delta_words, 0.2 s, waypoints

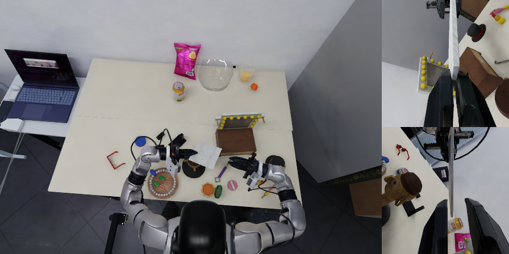R 165 761 193, -96 0 27, 14 -87 48, 18. L 24 756 220, 98 17 4, -13 87 -48, 3. Camera 1001, 1 92 40, 100 -1 0

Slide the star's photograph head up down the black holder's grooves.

R right 24 up 1 near 4 tipaway 0 open 1 L left 1 cw 1 close 3
